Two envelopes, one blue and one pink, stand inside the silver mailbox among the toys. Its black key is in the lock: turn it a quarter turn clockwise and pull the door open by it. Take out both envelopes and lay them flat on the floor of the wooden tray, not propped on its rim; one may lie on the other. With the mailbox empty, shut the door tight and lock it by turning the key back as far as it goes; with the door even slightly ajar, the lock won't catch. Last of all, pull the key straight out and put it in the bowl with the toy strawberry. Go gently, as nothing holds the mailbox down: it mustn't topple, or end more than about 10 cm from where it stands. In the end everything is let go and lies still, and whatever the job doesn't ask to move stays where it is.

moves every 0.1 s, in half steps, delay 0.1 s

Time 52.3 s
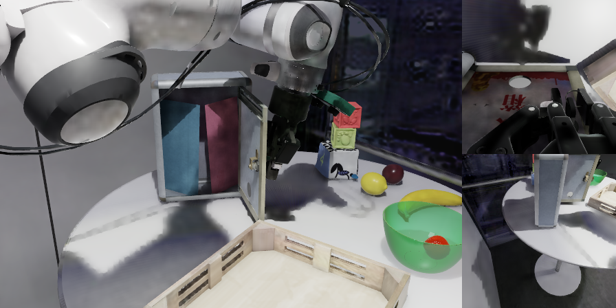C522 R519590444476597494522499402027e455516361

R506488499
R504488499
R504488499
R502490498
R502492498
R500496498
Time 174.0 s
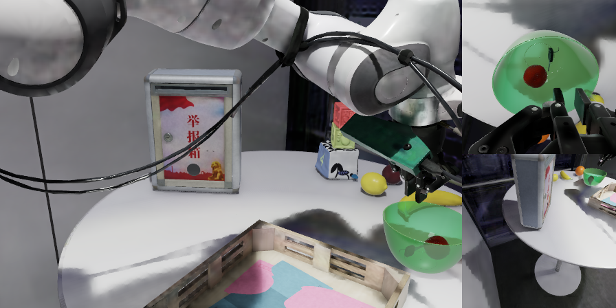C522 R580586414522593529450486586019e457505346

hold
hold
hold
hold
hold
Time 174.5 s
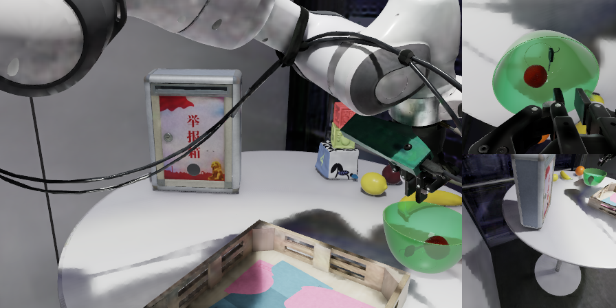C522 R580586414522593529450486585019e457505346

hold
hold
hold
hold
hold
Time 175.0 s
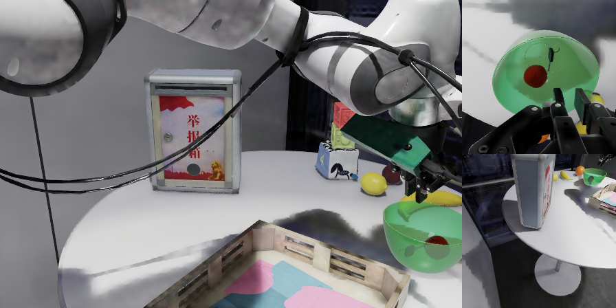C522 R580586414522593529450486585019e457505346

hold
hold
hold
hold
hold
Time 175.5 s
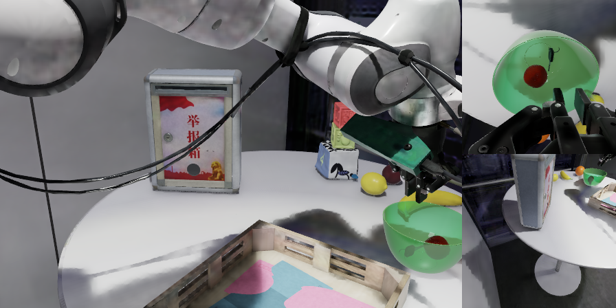C522 R580586414522593529450486585019e457505346

done
